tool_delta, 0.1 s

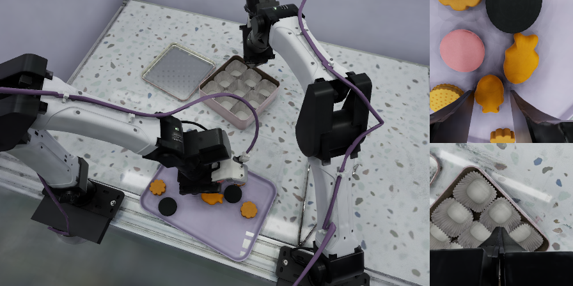R 107 614 566, -4 84 55, 100 0 7, 0. L -46 697 236, 31 95 -1, -4 0 -100, 47. Camera 718, 0 89 45, 100 0 0

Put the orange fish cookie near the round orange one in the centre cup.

R497500503500499500500 L496497508502501497499
